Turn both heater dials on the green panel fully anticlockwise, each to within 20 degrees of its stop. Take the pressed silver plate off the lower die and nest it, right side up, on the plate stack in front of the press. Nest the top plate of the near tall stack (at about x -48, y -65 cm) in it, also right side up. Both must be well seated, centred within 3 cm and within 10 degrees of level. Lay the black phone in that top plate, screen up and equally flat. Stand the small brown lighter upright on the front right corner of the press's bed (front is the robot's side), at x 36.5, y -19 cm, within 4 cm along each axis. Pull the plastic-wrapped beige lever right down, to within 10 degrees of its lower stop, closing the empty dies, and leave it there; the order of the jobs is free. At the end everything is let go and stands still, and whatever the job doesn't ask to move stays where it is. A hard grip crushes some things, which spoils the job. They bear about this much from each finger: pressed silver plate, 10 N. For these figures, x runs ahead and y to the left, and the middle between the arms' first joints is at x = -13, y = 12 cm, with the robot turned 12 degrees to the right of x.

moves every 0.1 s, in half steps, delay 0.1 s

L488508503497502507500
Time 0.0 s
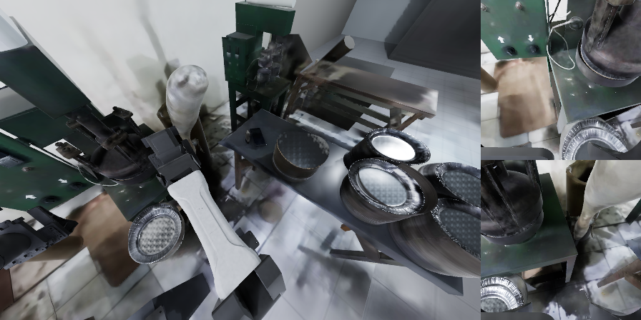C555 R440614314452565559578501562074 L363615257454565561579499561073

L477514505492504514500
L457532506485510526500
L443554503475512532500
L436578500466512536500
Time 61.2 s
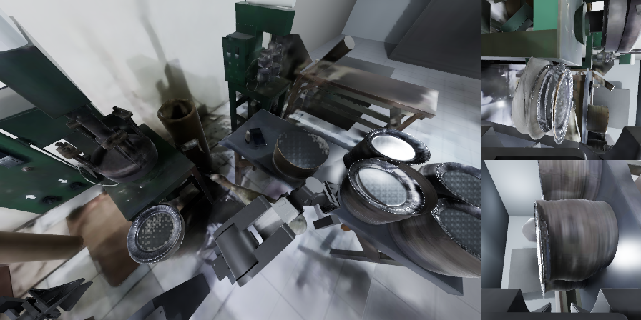C555 R594631303598518510483598494025 L360664223535532588518405527051

R506482487501506494500
R504482488501506494500
R503482486501506494500
R503484486501506494500
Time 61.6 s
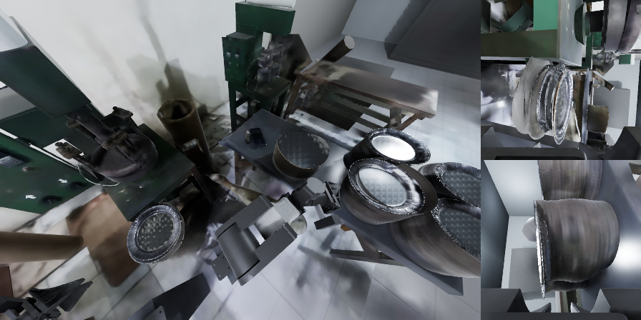C555 R594631303598518511483598494025 L360664223535532588518405527051

R503486486500506496500
R501490487
R501492490
R501492490
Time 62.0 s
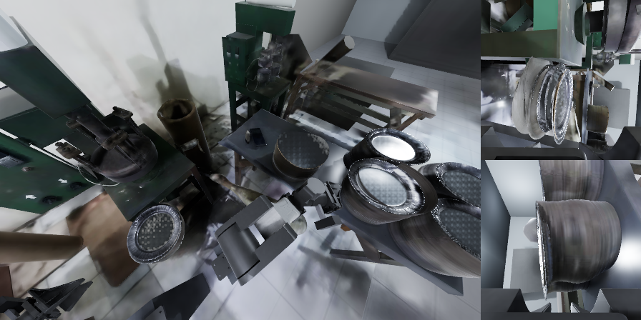C555 R594630302598517510484599495025 L360664223535532588518405527051

R500492493
R500492496
R498492497
R497496499
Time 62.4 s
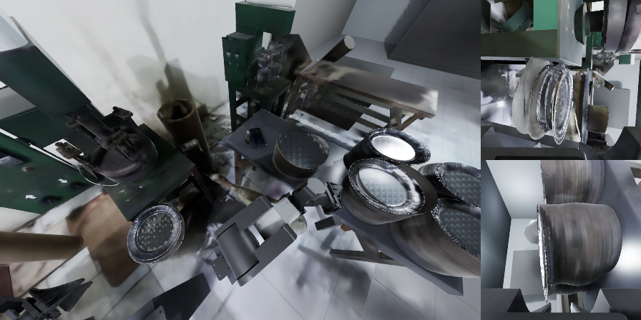C555 R595629302598516508485599495025 L360664223535532588518405527051

hold
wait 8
R510502501
R520502502
R534500502
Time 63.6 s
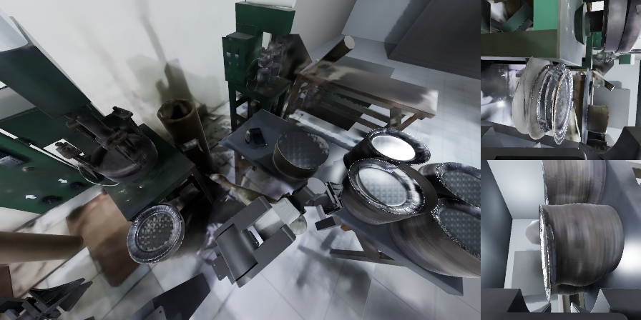C555 R595629301599515508485599495025 L360664223535532588518405527051

R548498505
R554502511
R552506512498494501500
R545510514498492504500
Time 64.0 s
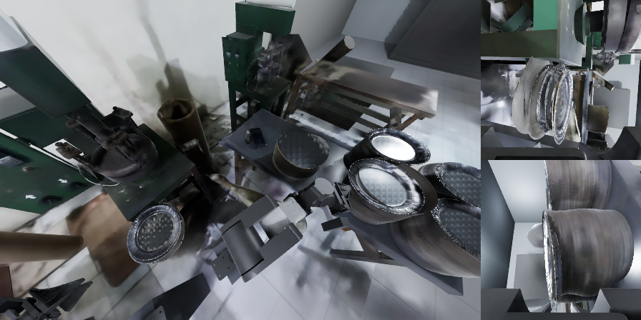C555 R602627300599514506486599496025 L360664223535532588518405527051

R540510515498492504500
R537506517498494504500
R534508516498494504500
R526514515498494504500
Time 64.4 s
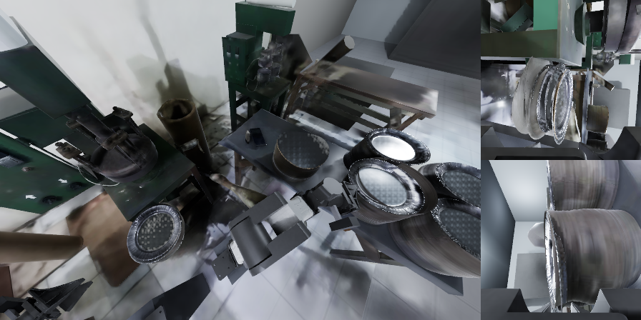C555 R607625301599513507487599496025 L360664223535532588518405527051

R518516510498496504500
R514520510497496507495
R511516510498496504495
R511516510498496504495
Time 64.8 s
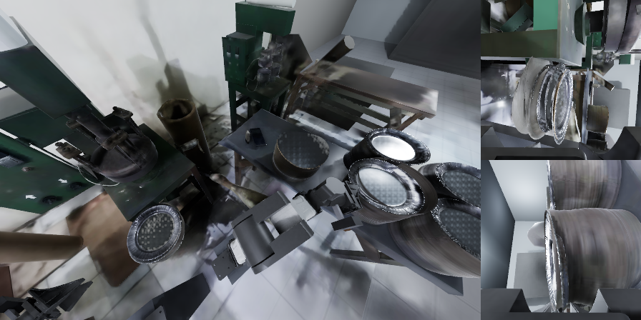C555 R608625301599514507487599496018 L360664223535532588518405527051

R511516510498496504495
R507512507499496503495
R505506504499498503495
R504502502500498500495
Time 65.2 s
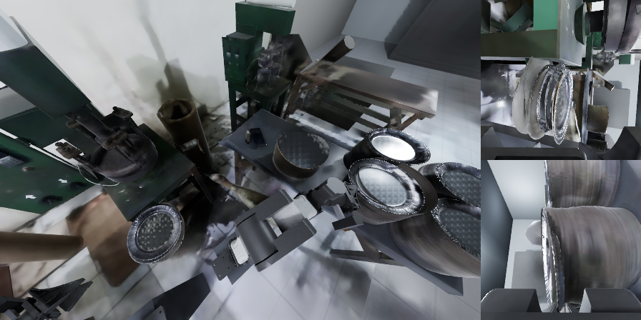C555 R609627302598515508485599495012 L360664223535532588518405527051

R501502502500500500495
R500504500500500500496
hold
hold
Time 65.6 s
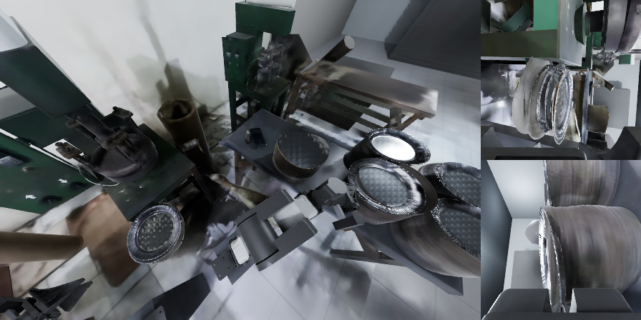C555 R609627302598515509485599495001 L360664223535532588518405527051

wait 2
R500492500500500500508
R499482498
R496452498500494500500
R491422496500490500500
R479394492502476496500
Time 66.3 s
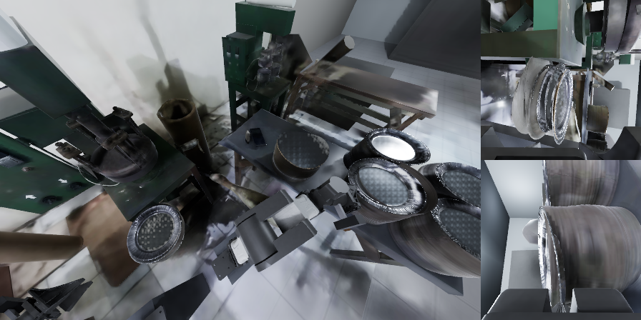C555 R609626302598520510481598493001 L360664223535532588518405527051

R471376492506466491500
R465370494507458489500
R461372501507452489500
R455378507505448490500
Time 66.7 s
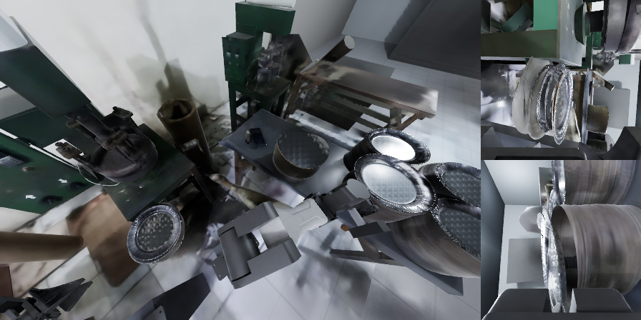C555 R607612298595520525482598491001 L360664223535532588518405527051

R451382509504446491500
R458408512504458491500
R465432515505472490500
R470458516504482491500
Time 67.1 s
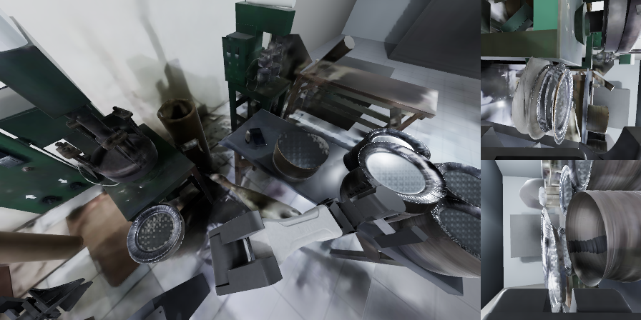C555 R604601298589518543485598490001 L360664223535532588518405527051

R478472509501490494500
R482472505501496494500
R484472501
R487474499
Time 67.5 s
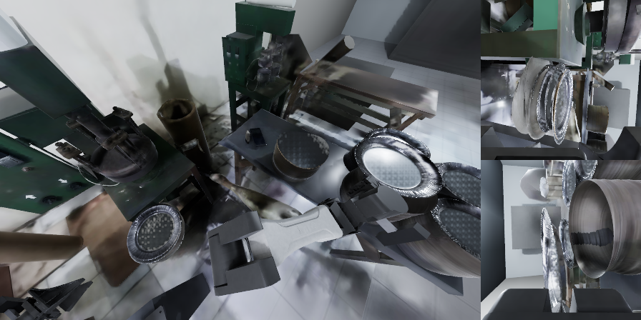C555 R603600299587518546486598490001 L360664223535532588518405527051

R491480501
R496492500
hold
hold
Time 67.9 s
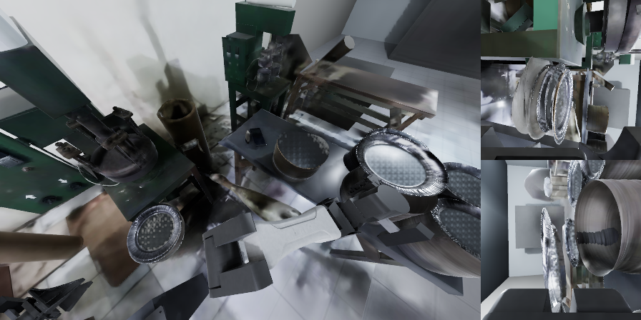C555 R602597299587516546488599490001 L360664223535532588518405527051

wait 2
R495502508500496500500
R478506528498490501500
R452514559497478502500
R415526594495462503500
R377540620493448504500
R341562634490436506500
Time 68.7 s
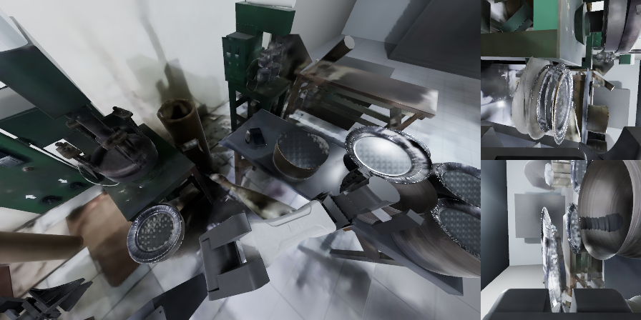C555 R591596311579515559491599488001 L360664223535532588518405527051

R309580635486426509500
R276586629485418510500
R249586611485410507500
R224586587486404504500
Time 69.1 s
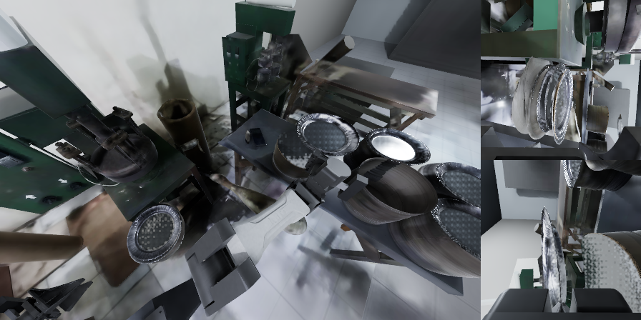C555 R557605334547520586496598479001 L360664223535532588518405527051

R309566545488434503500
R301568522488430503500
R273572499489422502500
R218586477488402503500
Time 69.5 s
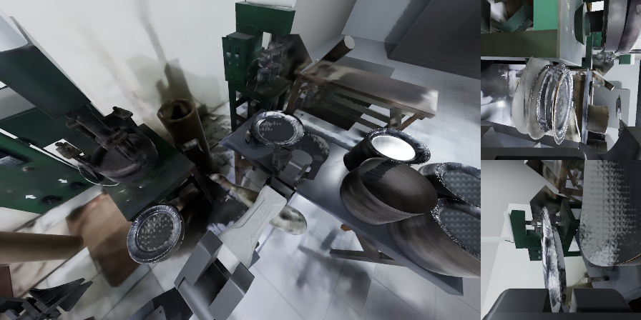C555 R522612341508524597506597476001 L360664223535532588518405527051

R299570471490428504500
R314566445490430504500
R302570419491424501500
R268578384491406501500
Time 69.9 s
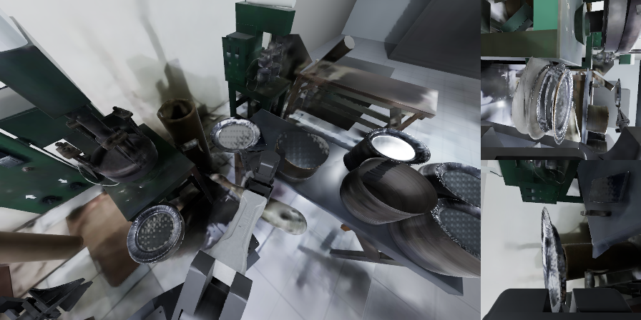C555 R486619335466526590516596478001 L360664223535532588518405527051

R285576359489404502500
R322572345490410504500
R353566342492416503500
R383560344492424503500
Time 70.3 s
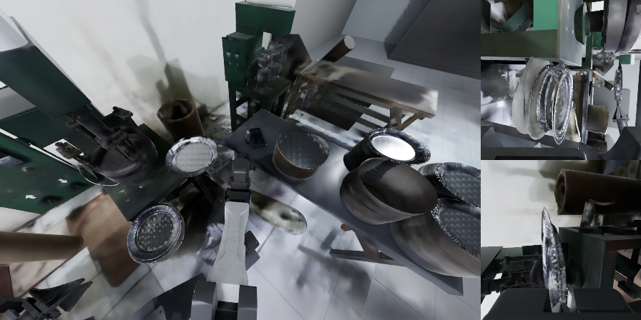C555 R453627313426527562525596487001 L360664223535532588518405527051

R412554357492434503500
R436548377492446503500
R459544401492458503500
R475538431491472501500
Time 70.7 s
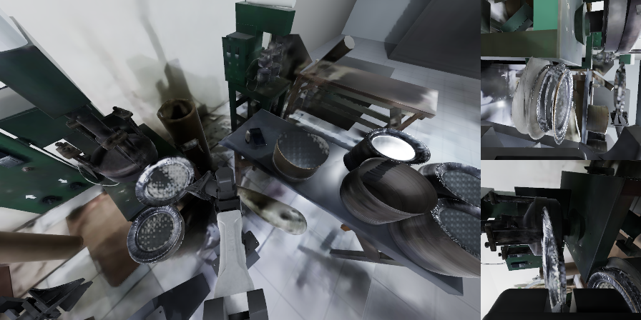C555 R440632295410526535526596495001 L360664223535532588518405527051

R489532457493484500500
R496526474493492500500
R497526481492496498500
R498526482492496498500
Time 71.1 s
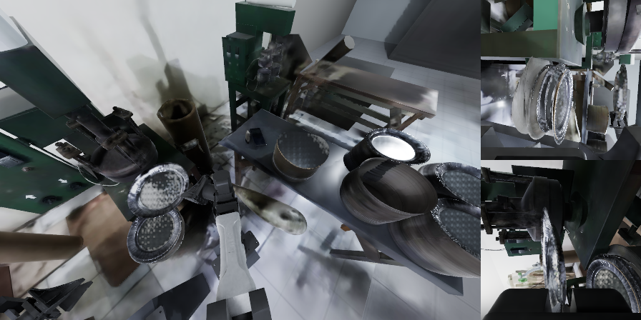C555 R439632291408525530526597497001 L360664223535532588518405527051

R499526484492498498500
R500528486492498498500
R500522488493498500500
R498512494
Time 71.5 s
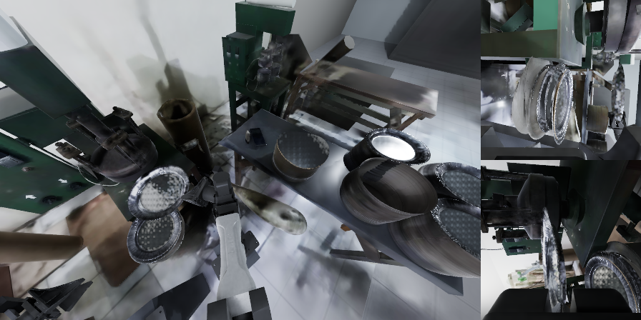C555 R439635289408527529526596495001 L360664223535532588518405527051

R499506498
hold
hold
hold
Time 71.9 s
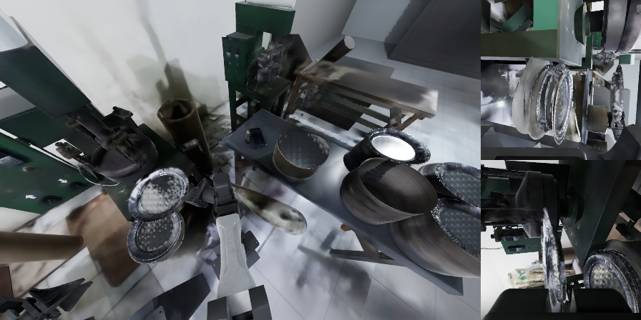C555 R439635289408527528526596495001 L360664223535532588518405527051

hold
hold
hold
R493508497499494498500
R487518494500486500500
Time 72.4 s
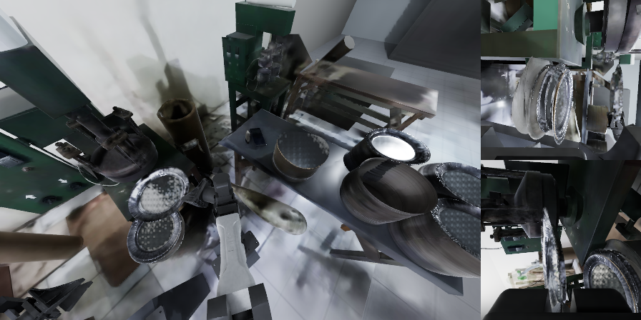C555 R438636289408527528526596494001 L360664223535532588518405527051

R476532489500474500500
R469540484503464501500
R466546479503458501500
R462540481507454503500
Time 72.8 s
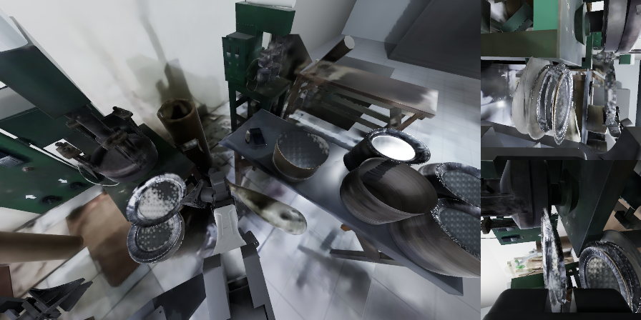C555 R434645286405529511528596493001 L360664223535532588518405527051

R459532488511452507500
R458526493516452511500
R458530493516450511500
R455536493516448511500
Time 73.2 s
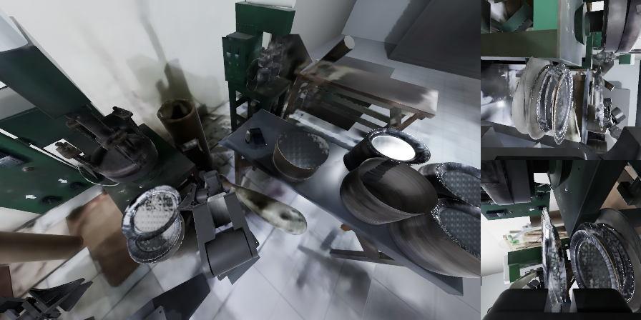C555 R428653282405527486528596497001 L360664223535532588518405527051

R456536494517450513500
R459538495519452514500
R465540496519458514500
R465544501522460517500
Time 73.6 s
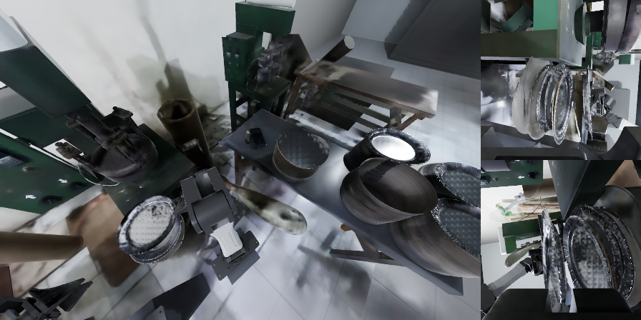C555 R422662279411526462527596501001 L360664223535532588518405527051

R472552504522470517500
R478562509522478517500
R486556511517488513500
R490548511513494509500
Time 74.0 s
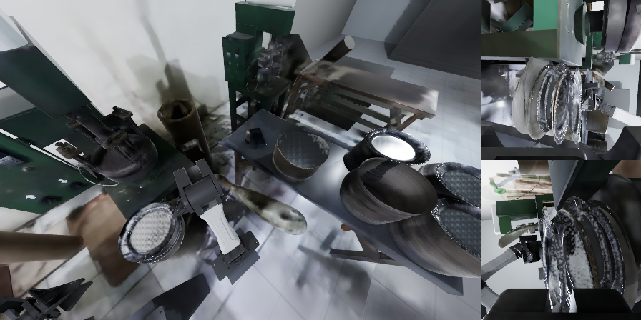C555 R419672278416524452523597508001 L360664223535532588518405527051

R491534513510496508500
R490528514509498506500
R490516514509498506500
R490506514508498505500
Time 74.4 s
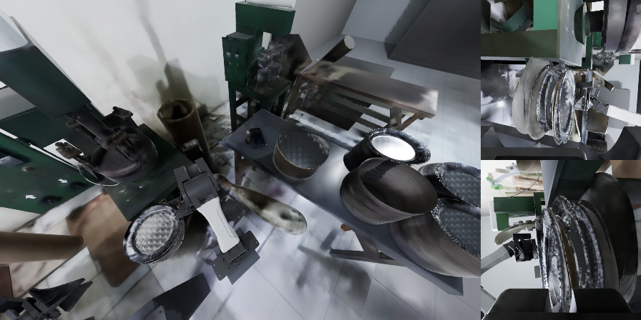C555 R419677278416523451521597511001 L360664223535532588518405527051

R491502513507498503514
R490502514507498503508
R491502513507500503500
R491502513
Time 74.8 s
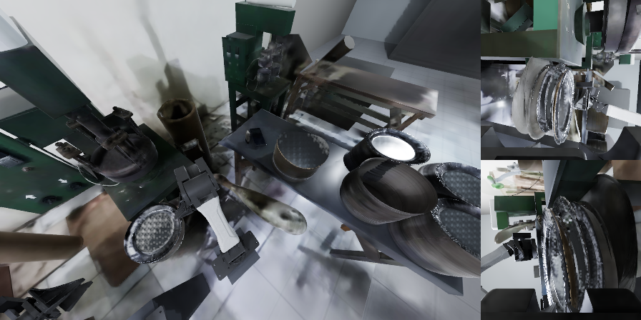C555 R419677278416523451520597512004 L360664223535532588518405527051

R494502509503500501505
R495502508
R496502505
hold
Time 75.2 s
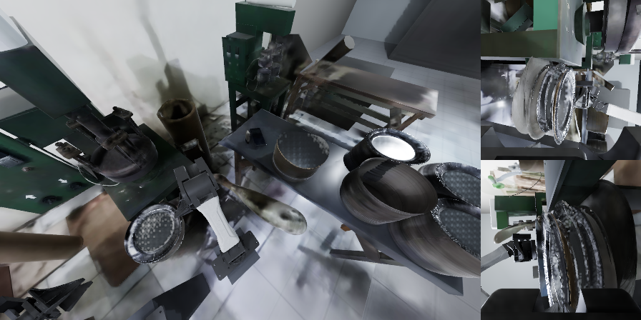C555 R418677280416523452519597513008 L360664223535532588518405527051

R502502503
R505502508500504500500
R508502516503506501500
R510500520500508500500
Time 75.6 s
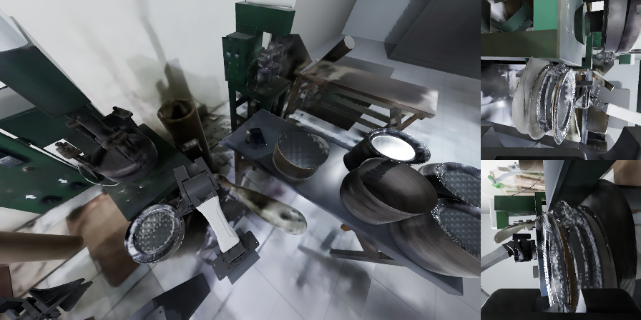C555 R418677280416523451519597514008 L360664223535532588518405527051

R515500524500510500500
R518500532500512500500
R520500535500514500500
R520500535499514498500
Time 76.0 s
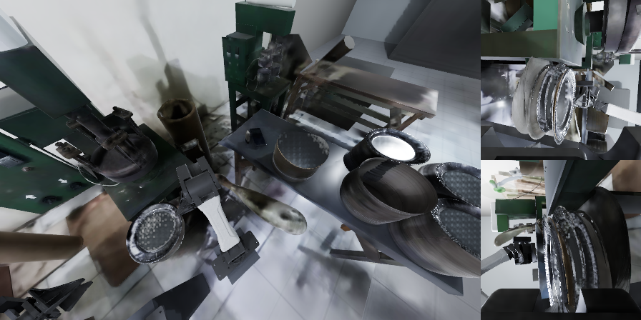C555 R419677283414523455519597513008 L360664223535532588518405527051

R523498537499516498500
R525498539500518500500
R525486539500522500509
R524474534499528498509
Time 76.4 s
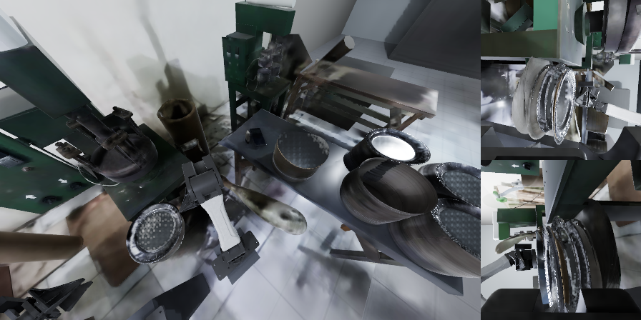C555 R421678289410523462519597514013 L360664223535532588518405527051

R527458523492532495510
R524442523490534495505
R523432528487538494512
R524430530485542495508
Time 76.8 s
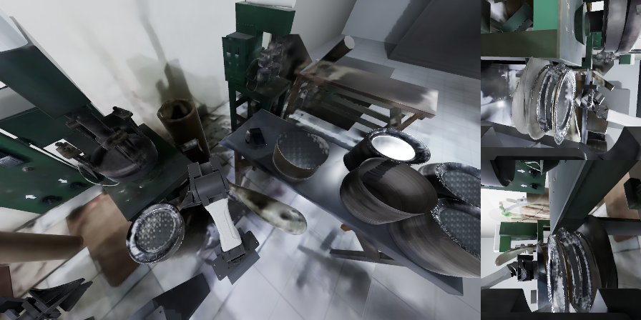C555 R424672292405522476519597515027 L360664223535532588518405527051

R527426532484548493514
R530422536482554495509
R532418539483558496515
R531416542483560496509
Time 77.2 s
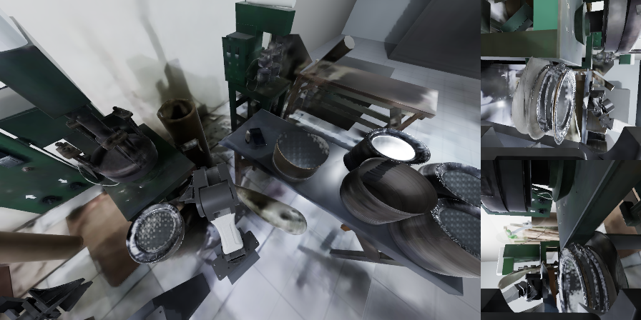C555 R428660297402522498522597509046 L360664223535532588518405527051

R532418544485562498516
R533418548487562499509
R527448535488548500505
R519478523490532499500
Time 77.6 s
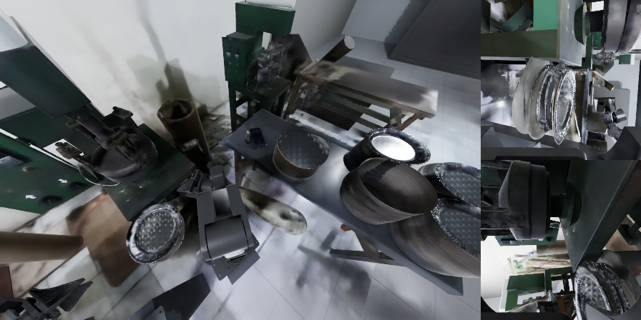C555 R431646302405522522523597502063 L360664223535532588518405527051

R515502512487520499500
R514504508492514498500
R514502503494510499500
R513502501496508500500
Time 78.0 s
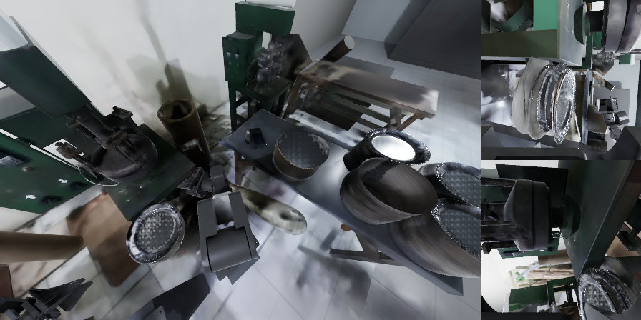C555 R432647304406524526524597497062 L360664223535532588518405527051

R510498501498506501500
R506498498
R503496501
hold
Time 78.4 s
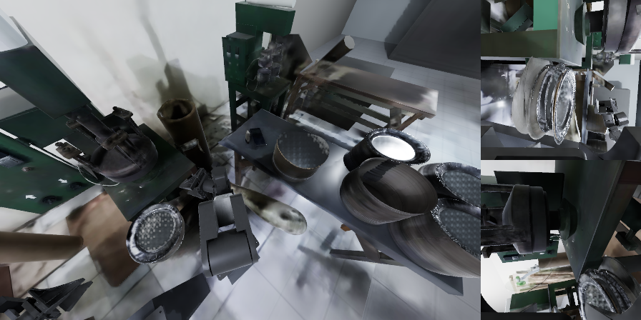C555 R433647304407524528524597495062 L360664223535532588518405527051

hold
hold
hold
hold
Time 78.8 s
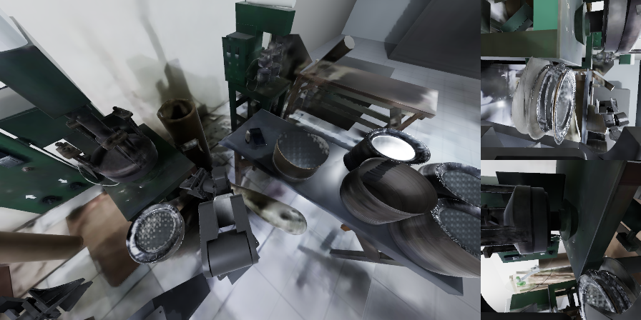C555 R433646304407524529523597495062 L360664223535532588518405527051

R500502504502500499500
R505502518507502496500
R510504541514506491500
R517504572525510487500
R523502604538512481500
